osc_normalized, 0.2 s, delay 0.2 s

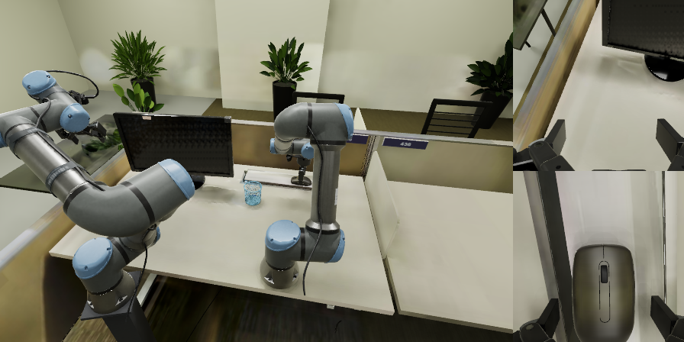R 545 -552 28, 0 0 -100, 91 -41 0, 87. L 377 369 429, 49 0 -87, 0 -100 -1, 88. Camera -603 -123 921, 81 -12 -57, -15 -99 0

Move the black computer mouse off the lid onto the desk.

[0.000, 0.000, 0.000, 0.000, 0.000, 0.000, -0.91, 0.000, 0.000, 0.000, 0.000, 0.000, 0.000, -1.00]
